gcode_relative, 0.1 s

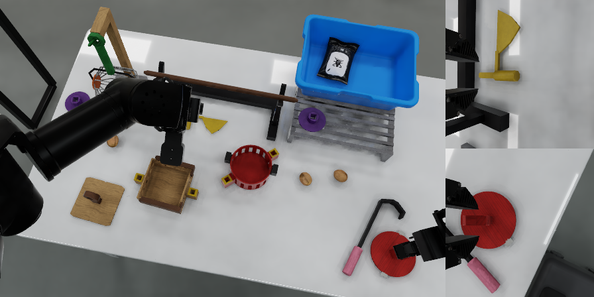R 315 -359 86, -1 0 -100, -41 91 1, 36. L 587 197 64, 49 6 -87, -3 100 5, 35. Camera 142 22 896, 39 7 -92, 18 -98 0

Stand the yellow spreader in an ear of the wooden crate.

T1 G91 G1 X0.1 Y0.2 Z5.3 A0.0 B0.0 C0.0 S36.6
T2 G91 G1 X0.0 Y0.0 Z0.0 A0.0 B0.0 C0.0 S34.2
